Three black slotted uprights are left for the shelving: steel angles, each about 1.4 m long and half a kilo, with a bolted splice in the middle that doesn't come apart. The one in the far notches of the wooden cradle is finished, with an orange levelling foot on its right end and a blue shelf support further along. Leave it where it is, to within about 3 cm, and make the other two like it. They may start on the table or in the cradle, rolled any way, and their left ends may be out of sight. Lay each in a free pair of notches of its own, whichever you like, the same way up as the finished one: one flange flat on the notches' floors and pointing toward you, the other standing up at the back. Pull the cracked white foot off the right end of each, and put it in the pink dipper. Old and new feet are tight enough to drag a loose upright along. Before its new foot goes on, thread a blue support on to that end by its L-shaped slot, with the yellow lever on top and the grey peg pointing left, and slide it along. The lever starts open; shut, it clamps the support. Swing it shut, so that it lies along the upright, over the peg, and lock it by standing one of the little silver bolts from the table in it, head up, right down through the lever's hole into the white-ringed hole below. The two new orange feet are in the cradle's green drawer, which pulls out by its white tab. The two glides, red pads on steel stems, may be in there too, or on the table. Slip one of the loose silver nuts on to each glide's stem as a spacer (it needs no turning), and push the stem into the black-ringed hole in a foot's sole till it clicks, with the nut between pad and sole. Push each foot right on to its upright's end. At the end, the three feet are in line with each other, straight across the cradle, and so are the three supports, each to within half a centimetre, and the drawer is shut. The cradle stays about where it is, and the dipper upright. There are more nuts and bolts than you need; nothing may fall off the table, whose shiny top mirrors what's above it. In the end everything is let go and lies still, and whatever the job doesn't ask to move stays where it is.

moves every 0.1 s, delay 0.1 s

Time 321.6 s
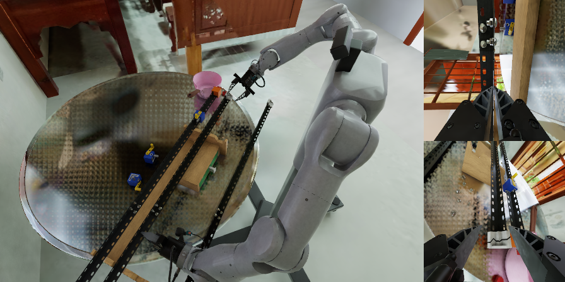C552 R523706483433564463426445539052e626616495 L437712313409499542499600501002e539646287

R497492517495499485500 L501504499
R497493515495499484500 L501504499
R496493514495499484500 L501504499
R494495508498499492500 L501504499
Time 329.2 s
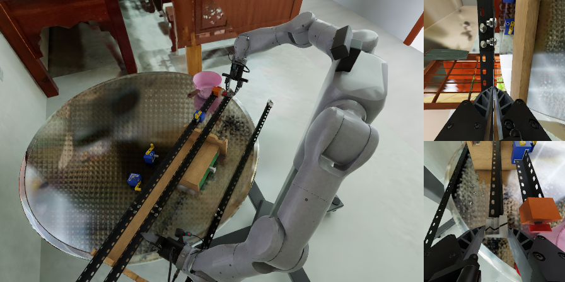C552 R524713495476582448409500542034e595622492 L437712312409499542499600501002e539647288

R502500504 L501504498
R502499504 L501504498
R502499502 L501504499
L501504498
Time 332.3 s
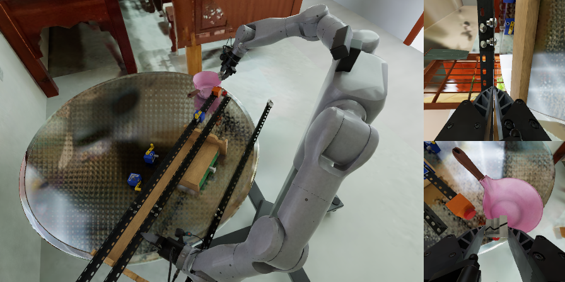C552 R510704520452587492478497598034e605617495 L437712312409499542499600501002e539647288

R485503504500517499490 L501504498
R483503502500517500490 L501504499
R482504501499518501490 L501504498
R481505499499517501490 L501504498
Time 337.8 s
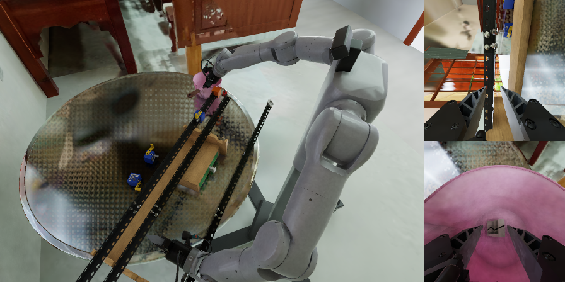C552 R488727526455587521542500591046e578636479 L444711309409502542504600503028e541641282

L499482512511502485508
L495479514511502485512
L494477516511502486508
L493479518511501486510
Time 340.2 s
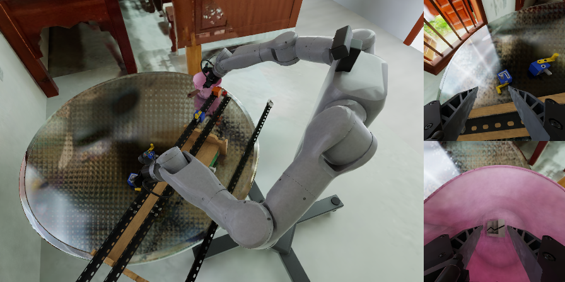C552 R488727526455587521542500591046e578636479 L426705363432571519549524584057e525642298

L492519518506486489500
L493518516506487490500
L495516513505489490500
L495512510503491492500
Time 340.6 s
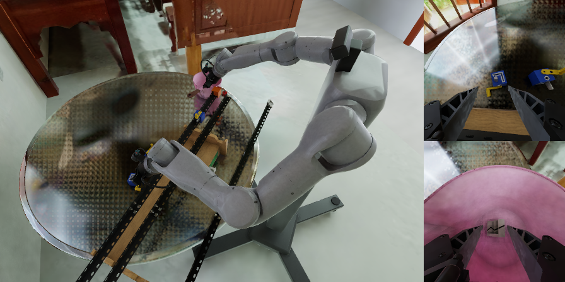C552 R488727526455587521542500591046e578636479 L424713369441580513535510593057e521648311

L497506506502495496500e492495512
L498506505502496497500e493494508
L496507501500496497500
L498507504501496496500
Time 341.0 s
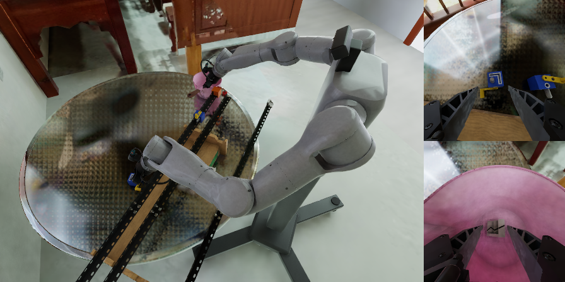C552 R488727526455587521542500591046e578636479 L422716372446583512527504596057e518648318

L499506504501497497500
L499505503501497497500
L499504503501497497500
L498503503501497497500
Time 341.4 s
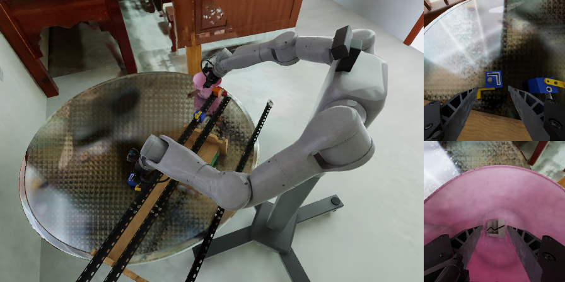C552 R488727526455587521542500591046e578636479 L422718373449585511523501597057e517648322

L498504502501497497500
L499503501e495494503
Le496494499
L499499497
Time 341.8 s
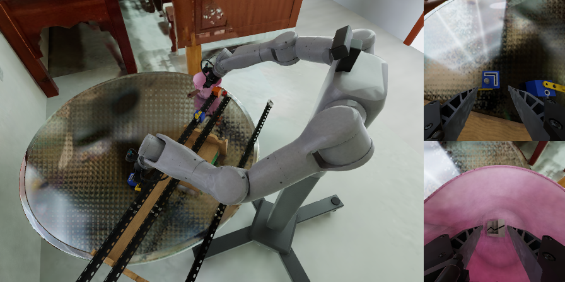C552 R488727526455587521542500591046e578636479 L421720375452587511519498598057e516647325

L500500498
hold
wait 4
L494508499
L489514499
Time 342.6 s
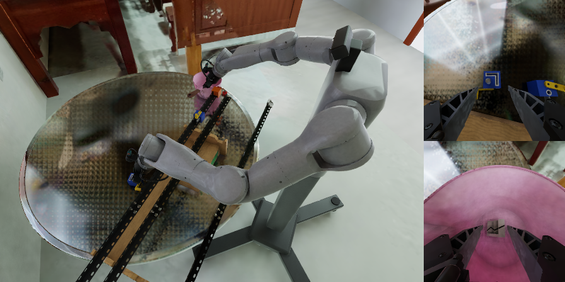C552 R488727526455587521542500591046e578636479 L421720375451587510520499598057e515646326

L491512499
L493510501
L494510501
L495510500
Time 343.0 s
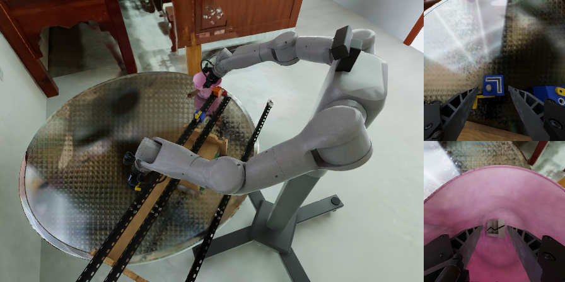C552 R488727526455587521542500591046e578636479 L417725375451587510520499598057e514645332

L497506500
L498504501
L497505501
L497505501
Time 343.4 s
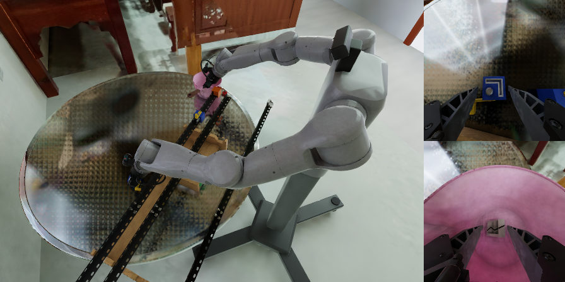C552 R488727526455587521542500591046e578636479 L416727375451587510519499598057e513644336

L498505501
L498505501
L497505500
L498503500
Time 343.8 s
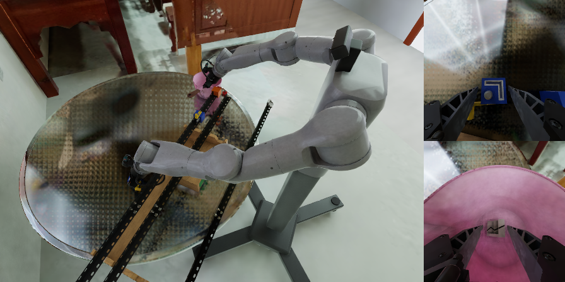C552 R488727526455587521542500591046e578636479 L415729375451587510519499598057e512643340

hold
hold
L500501500499500501460
L500500500499500501460
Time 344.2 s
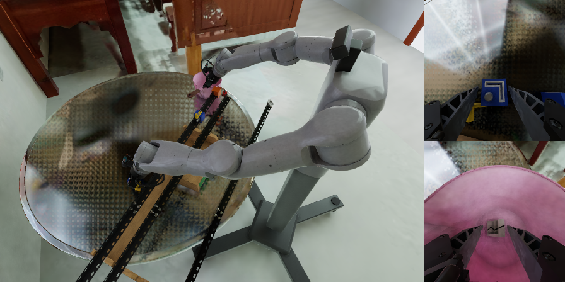C552 R488727526455587521542500591046e578636479 L414730375451587510519500598050e512642343

L501501500500501500460
L501502499500500499460
L501502498500500499460
L501502499500500500460
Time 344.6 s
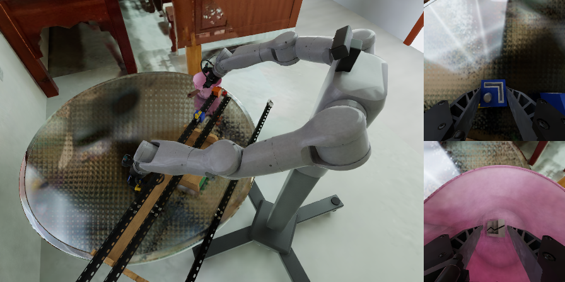C552 R488727526455587521542500591046e578636479 L414729375451586510520500598042e512642343

L501502499
L502502499
L502502499
L502502499
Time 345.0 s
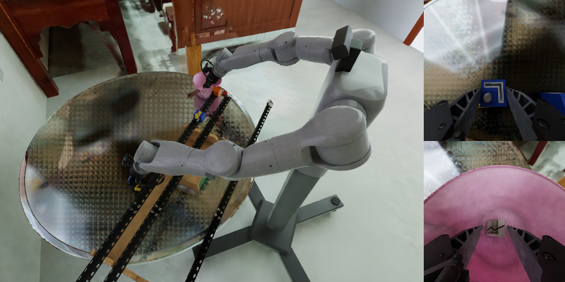C552 R488727526455587521542500591046e578636479 L414729375450586510520500598042e512642342

L501502499
L501502499
L501502499
L502502499
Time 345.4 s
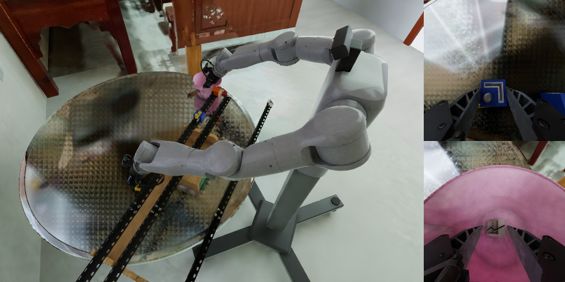C552 R488727526455587521542500591046e578636479 L414729375450586510520500598042e512642342

L502502499
L502502500
L501502500
L501502499
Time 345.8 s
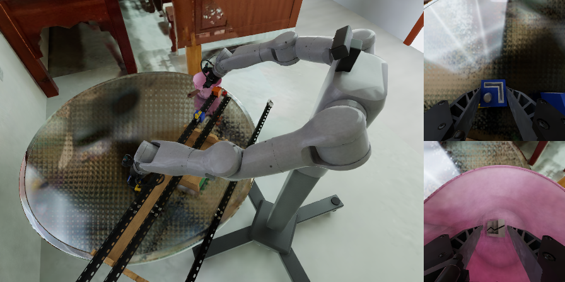C552 R488727526455587521542500591046e578636479 L414729375450586510520500598042e512642342

L502502499
L502502499
L502502500
L501502500
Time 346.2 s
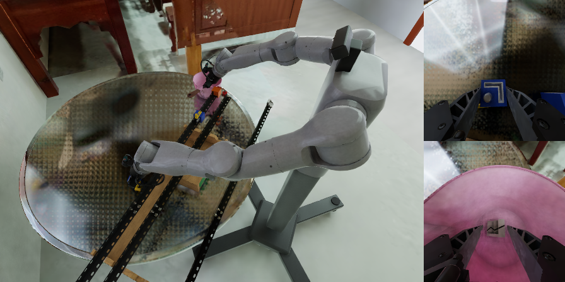C552 R488727526455587521542500591046e578636479 L414729375450586510520500598042e512642342

L501502499
L502502499
L502502500
L502502500
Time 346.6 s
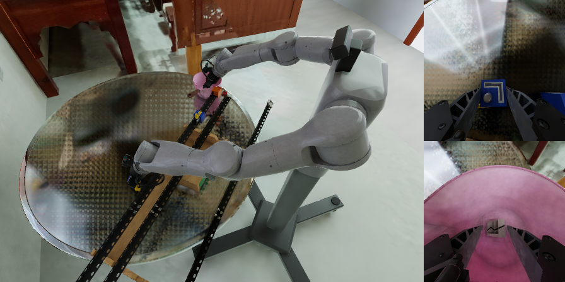C552 R488727526455587521542500591046e578636479 L414729375450586510520500598042e512642342

L501502499
L501502499
L502502500
L502502500
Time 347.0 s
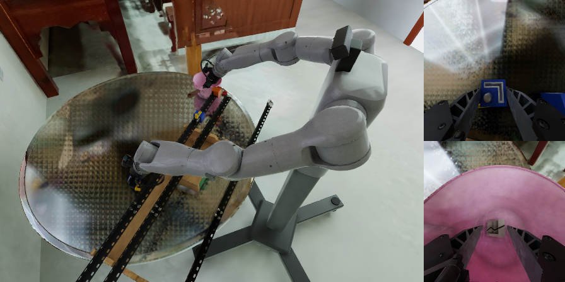C552 R488727526455587521542500591046e578636479 L414729375450586510520500598042e512642342

L502502500
L501502499
L501502499
L501502499
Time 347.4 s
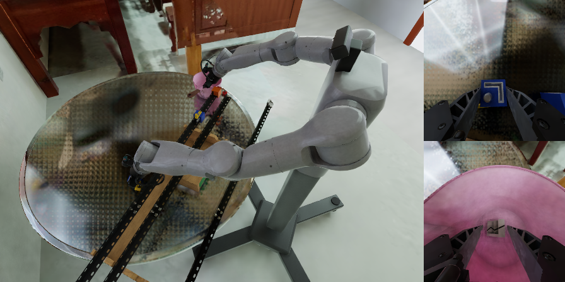C552 R488727526455587521542500591046e578636479 L414729375450586510520500598042e512642342

L502502499
L502502499
L502502499
L501502499
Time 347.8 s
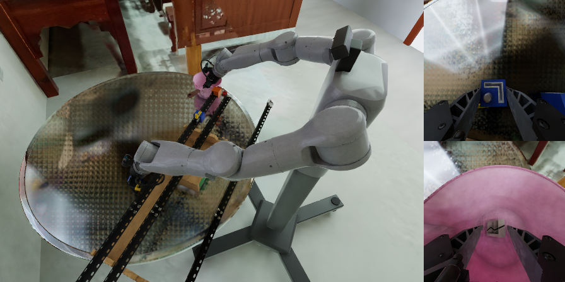C552 R488727526455587521542500591046e578636479 L414729375450586510520500598042e512642342

L501502499
L501502499
L502502499
L502502499
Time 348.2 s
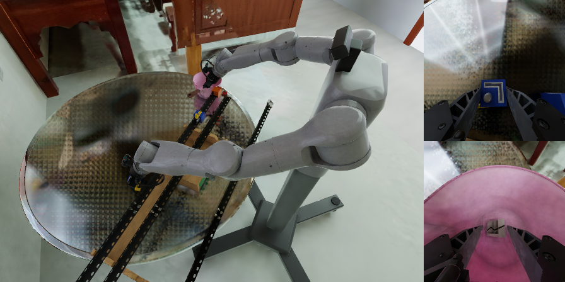C552 R488727526455587521542500591046e578636479 L414729375450586510520500598042e512642342

L502502500
L501502500
L501502499
L502502499
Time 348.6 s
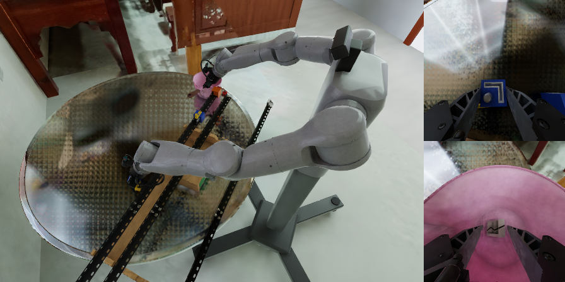C552 R488727526455587521542500591046e578636479 L414729375450586510520500598042e512642342

L502502499
L502502500
L501502500
L501502499
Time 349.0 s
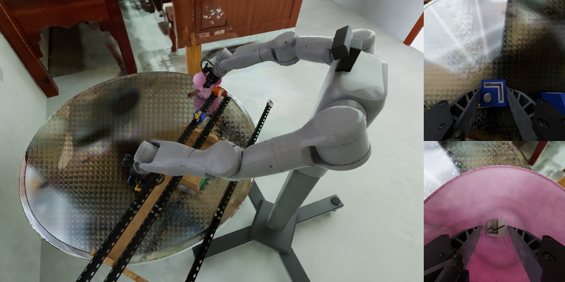C552 R488727526455587521542500591046e578636479 L414729375450586510520500598042e512642342

L502502499
L502502499
L502502500
L501502500
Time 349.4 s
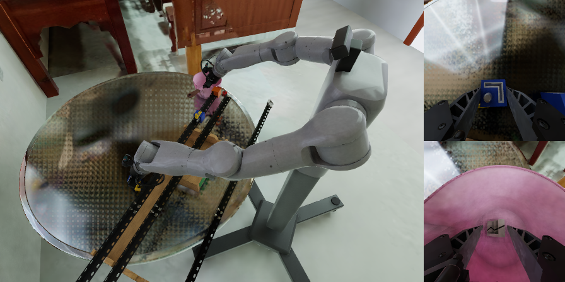C552 R488727526455587521542500591046e578636479 L414729375450586510520500598042e512642342

L501502499
L502502499
L502502500
L502502500
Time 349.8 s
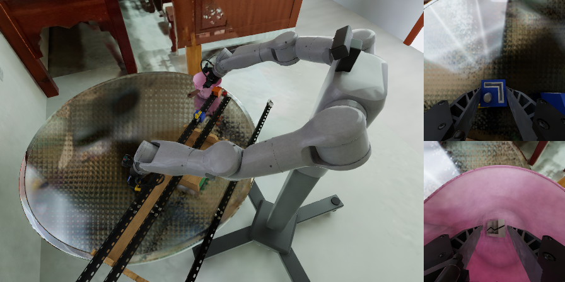C552 R488727526455587521542500591046e578636479 L414729375450586510520500598042e512642342

L501502499
L501502499
L502502500
L502502500
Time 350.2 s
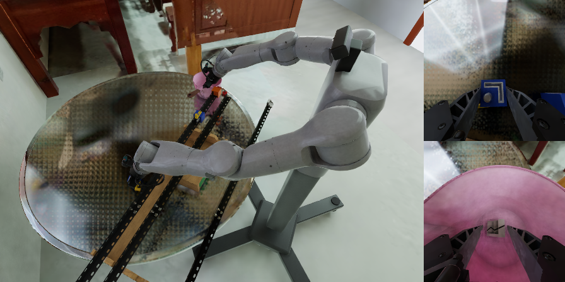C552 R488727526455587521542500591046e578636479 L414729375450586510520500598042e512642342

L502502500
L501502499
L501502499
L502502499
